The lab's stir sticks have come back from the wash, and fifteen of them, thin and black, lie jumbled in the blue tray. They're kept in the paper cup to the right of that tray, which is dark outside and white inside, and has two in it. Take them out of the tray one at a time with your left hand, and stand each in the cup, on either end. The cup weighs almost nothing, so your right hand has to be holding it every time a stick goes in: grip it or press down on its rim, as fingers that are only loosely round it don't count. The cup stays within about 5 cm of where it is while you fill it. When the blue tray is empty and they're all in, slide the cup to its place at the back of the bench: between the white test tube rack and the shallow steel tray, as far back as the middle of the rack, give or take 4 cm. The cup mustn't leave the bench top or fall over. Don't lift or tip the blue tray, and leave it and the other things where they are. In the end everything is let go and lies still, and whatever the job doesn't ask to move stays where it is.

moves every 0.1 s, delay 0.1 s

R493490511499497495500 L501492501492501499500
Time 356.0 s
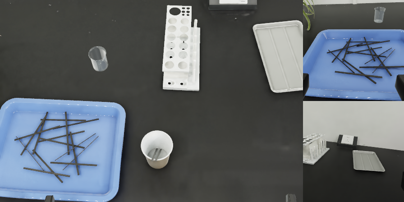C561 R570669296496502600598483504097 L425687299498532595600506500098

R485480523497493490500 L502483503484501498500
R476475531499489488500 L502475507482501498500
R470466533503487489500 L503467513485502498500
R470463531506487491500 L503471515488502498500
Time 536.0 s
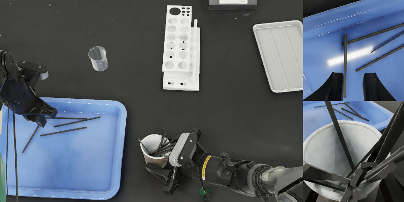C561 R493707330418541540545501589054 L418704351503600497593496463020

L495495512507502504500
L497496508505501502500
L498496504503500501500
L499497502
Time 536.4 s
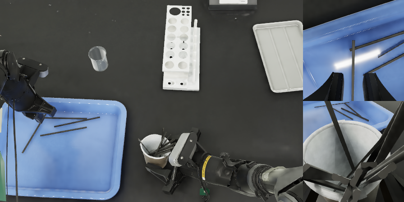C561 R493707330418541540545501589054 L417704354501600502592500461020

hold
hold
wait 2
L501515500498500500500
L501530501495500500500
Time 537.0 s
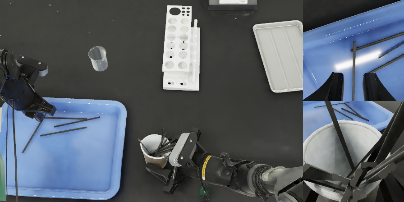C561 R493707330418541540545501589054 L417703355500600504592501461020

L502530500495500500500
L502532498495500499500
L502529498
L501525497
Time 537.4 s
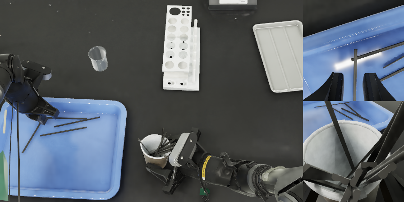C561 R493707330418541540545501589054 L417711356500600501592500461020

L502522496
L502515495498500500495
L502510495498500500495
L502508495498500499495
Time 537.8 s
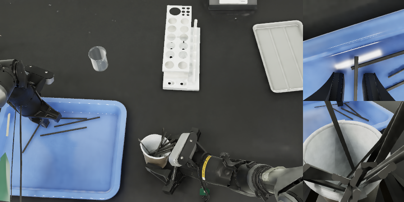C561 R493707330418541540545501589054 L417715356500600501592500460016

L502507496498500499495
L502506496498500499495
L502506495497500499495
L501506496497500500495
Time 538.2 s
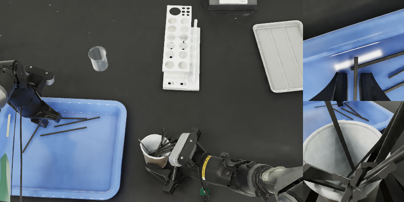C561 R493707330418541540545501589054 L417716356500600501592500460008

L501504497498500500495
L501503498
L501503498
L501503498
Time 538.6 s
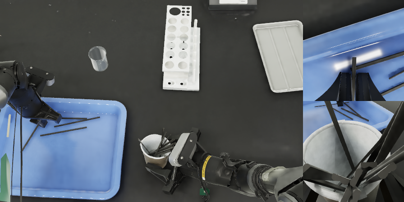C561 R493707330418541540545501589054 L417716356500600501592500460003

L501503498
L501497498499500500509
L501491498
L501483498
L501476499500500500500
L500466502502499500500
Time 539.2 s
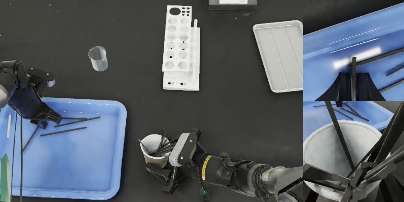C561 R493707330418541540545501589054 L417716354500600498592499460003

L499457505505499500500
L498464505505499500500
L498475504504499500500
L499484504503499500500
